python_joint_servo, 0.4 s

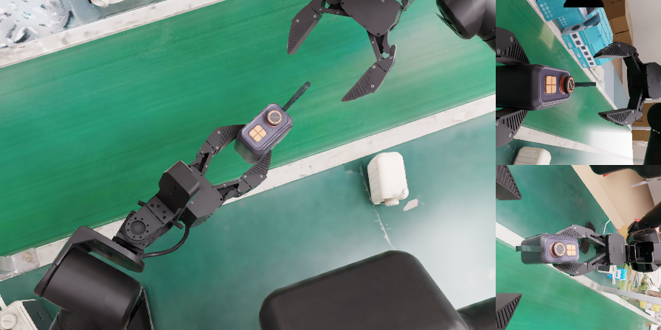R joints -52 -55 40 -98 -34 16 96, 403 -128 263, -36 73 -58, 89 46 2, 108. L joints -2 45 -17 -148 34 47 -19, 355 -15 206, 44 -82 -37, -90 -43 -11, 54. Camera 150 63 973, 22 -8 -97, -32 -95 0
right.servo_j([-0.914, -0.952, 0.703, -1.705, -0.600, 0.274, 1.679])
right.gripper.move(0.108)
left.servo_j([-0.043, 0.778, -0.299, -2.581, 0.594, 0.827, -0.335])
left.gripper.move(0.054)

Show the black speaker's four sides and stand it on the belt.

right.servo_j([-0.980, -0.987, 0.791, -1.686, -0.652, 0.239, 1.651])
left.servo_j([-0.101, 0.939, -0.548, -2.391, -0.037, 0.190, -0.373])
left.gripper.move(0.012)
